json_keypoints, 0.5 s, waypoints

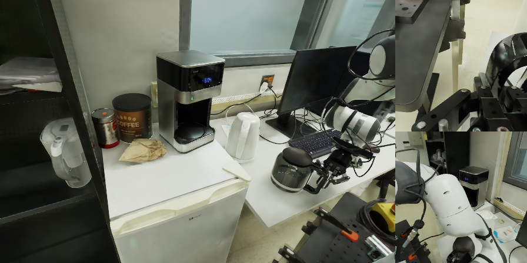R 277 -253 95, -9 88 -47, 99 12 3, 15. Camera 159 496 658, 65 -52 -55, -59 -81 7
{"arm": {"points": [287.6, -358.5, 151.8, 259.6, -255.1, 94.8, 294.2, -251.0, 96.0]}}

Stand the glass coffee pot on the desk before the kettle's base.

{"arm": {"points": [291.4, -361.5, 145.0, 271.0, -257.0, 88.7, 290.8, -254.5, 89.7]}}
